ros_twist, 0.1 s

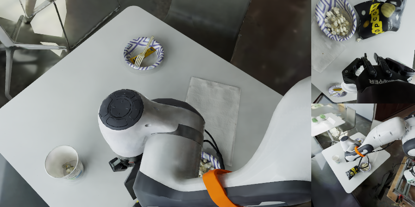R 627 277 87, -2 -2 -100, 45 89 -2, 34. Camera 503 401 765, 23 -39 -89, -86 -51 1

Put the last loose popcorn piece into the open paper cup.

twist: {linear: {x: -0.062, y: -0.044, z: -0.028}, angular: {x: -0.01, y: 0.00, z: -0.09}}
gripper: {position: 0.034}
